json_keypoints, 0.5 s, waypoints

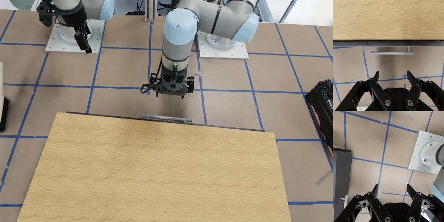R 265 -222 208, -8 10 -99, -98 -19 6, 87. L 448 78 147, 1 0 -100, -8 -100 0, 88. Camera 878 14 795, -49 7 -87, 2 100 7
{"right": {"points": [274.9, -233.9, 327.1, 317.4, -212.2, 204.6, 212.3, -232.5, 211.5]}, "left": {"points": [446.9, 78.2, 266.7, 443.0, 24.6, 146.7, 452.1, 131.8, 146.8]}}

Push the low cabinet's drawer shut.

{"done": true}
